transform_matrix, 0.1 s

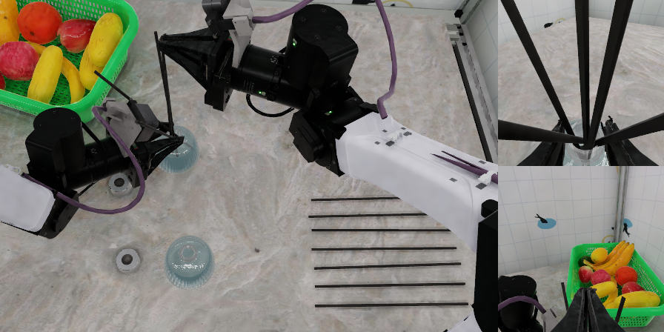R 383 42 281, 34 94 -2, 94 -34 -3, 3. L 378 54 75, 51 -84 -21, -85 -52 1, 29. Camera 4 -5 708, 45 -9 -89, -3 -100 9
right matrix: 0.037 0.940 0.339 0.383 0.005 -0.339 0.941 0.042 0.999 -0.033 -0.018 0.281; gripper: 0.003
left matrix: 0.116 -0.855 0.506 0.378 -0.172 -0.519 -0.837 0.054 0.978 0.010 -0.207 0.075; gripper: 0.029

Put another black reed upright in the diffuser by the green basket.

right matrix: 0.055 0.939 0.339 0.387 0.015 -0.340 0.940 0.043 0.998 -0.047 -0.033 0.270; gripper: 0.000
left matrix: 0.117 -0.854 0.507 0.378 -0.172 -0.520 -0.836 0.054 0.978 0.011 -0.208 0.075; gripper: 0.018
